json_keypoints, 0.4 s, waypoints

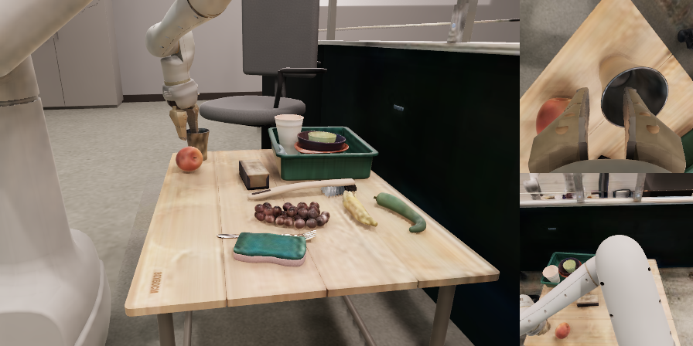R 385 283 91, 14 11 -98, 77 62 18, 35. Camera 350 -874 361, 20 92 -33, 98 -22 0
{"arm": {"points": [368.0, 269.6, 209.1, 364.0, 266.1, 86.1, 406.4, 300.2, 96.2]}}

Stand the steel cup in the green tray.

{"arm": {"points": [368.5, 270.1, 202.2, 377.3, 277.4, 82.3, 392.6, 289.7, 85.9]}}
